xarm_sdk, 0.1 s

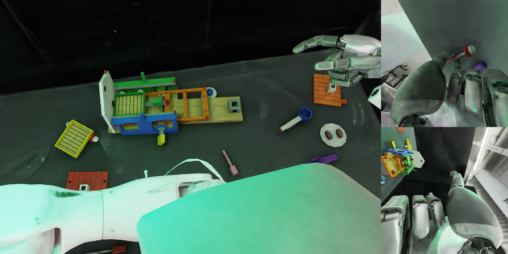R 478 -246 312, -6 99 -13, -83 2 56, 81, tips -59 -49 200, -58 -147 201, -25 -78 97, -5 -81 91, 14 -86 82. L 224 -44 22, -9 22 -97, 35 -91 -24, 9, tips -42 85 191, -43 102 192, -27 76 99, -5 78 94, 13 84 84. Camera 159 60 799, 41 -7 -91, -17 -98 0
right.set_servo_cartesian([477.7, -246.4, 312.3, 103.6, 55.1, -165.2])
right.set_gripper_position(725)
right.move_thumb(-58.9, -49.3, 200.1)
right.move_index(-57.9, -146.6, 200.6)
right.move_middle(-25.2, -78.0, 96.9)
right.move_ring(-4.7, -80.9, 91.5)
right.move_little(13.6, -86.3, 81.7)
left.set_servo_cartesian([223.7, -43.9, 22.3, -166.1, 0.4, 20.9])
left.set_gripper_position(82)
left.move_thumb(-41.8, 85.0, 191.3)
left.move_index(-42.5, 102.5, 191.7)
left.move_middle(-26.5, 76.1, 98.5)
left.move_ring(-5.5, 78.4, 94.0)
left.move_little(12.8, 84.3, 83.9)

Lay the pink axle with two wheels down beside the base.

right.set_gripper_position(745)
right.move_thumb(-58.5, -50.1, 200.2)
right.move_index(-57.8, -146.5, 200.6)
left.set_servo_cartesian([224.5, -43.8, 29.9, -166.1, 0.3, 21.0])
left.set_gripper_position(0)
left.move_thumb(-41.9, 84.9, 191.3)
left.move_little(12.8, 84.3, 83.8)
